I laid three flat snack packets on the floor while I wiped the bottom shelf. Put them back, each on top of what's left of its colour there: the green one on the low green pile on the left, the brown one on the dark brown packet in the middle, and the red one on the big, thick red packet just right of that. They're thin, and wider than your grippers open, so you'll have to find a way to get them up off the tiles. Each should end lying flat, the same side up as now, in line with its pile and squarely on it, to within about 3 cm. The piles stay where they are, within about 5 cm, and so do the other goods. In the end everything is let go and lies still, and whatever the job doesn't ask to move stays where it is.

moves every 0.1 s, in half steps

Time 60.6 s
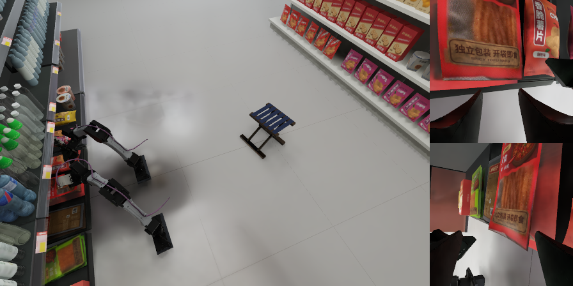C553 R245809438461524411476591535086 L272808408413549503468439572045

R552480510492510499500 L541510507495488502508
R546472510493508501500 L542506514497490503500
R539468506496506505500 L537502516499492502500
R535470505496504505500 L530504511499492502500
R531474503498504505500 L525506507497492501500
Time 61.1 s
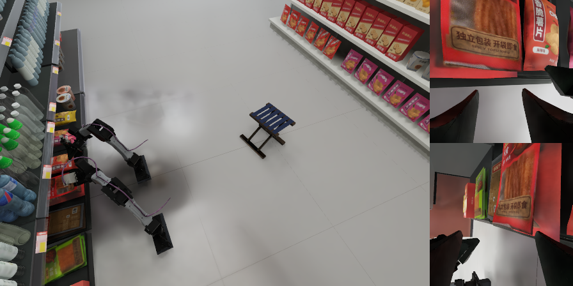C553 R252808441457522413480592533086 L277807411412548500467439572050

R530478502498504505500 L528510506497494501500
R530478502498504505500 L529510509497494501500
R531478503498504505500 L529508509498494499500
R526478501498504505500 L523506508
R519478497499502506500 L518508504
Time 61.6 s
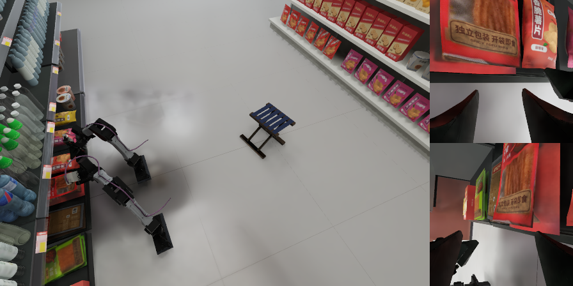C553 R254808442454521414479592533086 L280806412411546499467439572050

R516478494 L515512500
R516480494 L515514500
R516480494 L515514500
R516482494 L514512502
R511482496 L509508500
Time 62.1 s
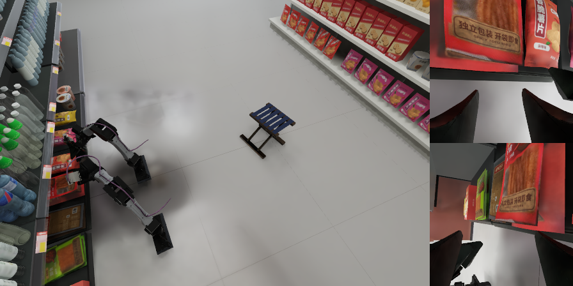C553 R256806442453520414478592533086 L282808413412547497465440572050

R505490498 L504504500
hold
hold
hold
hold
